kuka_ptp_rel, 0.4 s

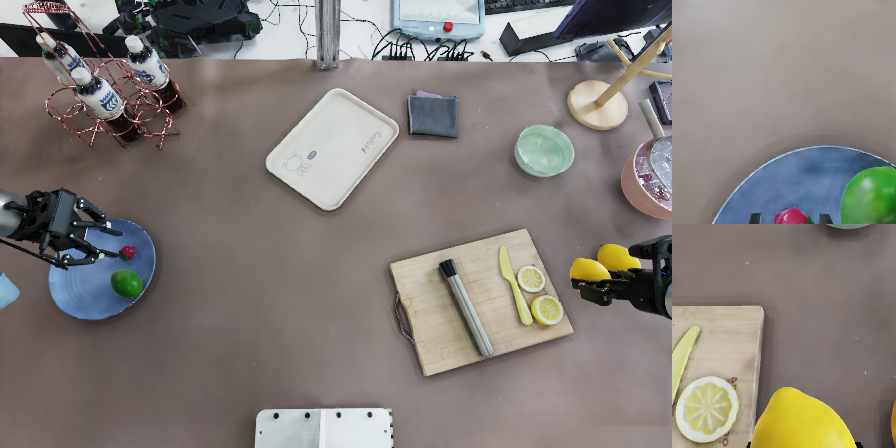R joints 35 -113 104 -24 97 52, 365 -549 68, 37 17 -91, 28 -96 -6, 64. L joints -53 -94 -84 -158 -139 20, 444 439 72, -1 -46 -89, -100 1 1, 43. Camera 212 -14 816, 35 -2 -94, -1 -100 1

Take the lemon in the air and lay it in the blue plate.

R: PTP_REL {A1 -3.42, A2 10.38, A3 0.84, A4 -0.79, A5 -3.15, A6 -0.55}
R: GRIP(23.3)
L: GRIP(42.5)
